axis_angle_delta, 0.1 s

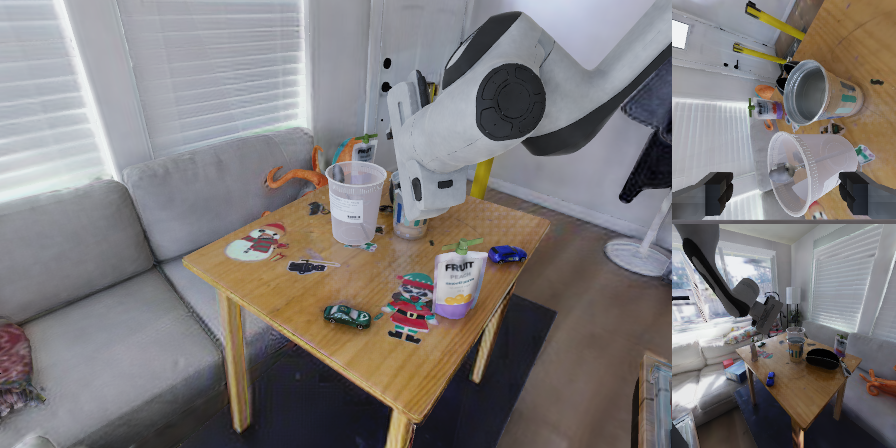R 588 46 196, 64 -55 -53, -43 32 -85, 75. Camera 332 592 431, 49 -71 -52, -82 -57 1

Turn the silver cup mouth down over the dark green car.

position: -0.7 -2.7 0.9; rotation: -0.69 0.35 0.64 28.6; gripper: 7.8
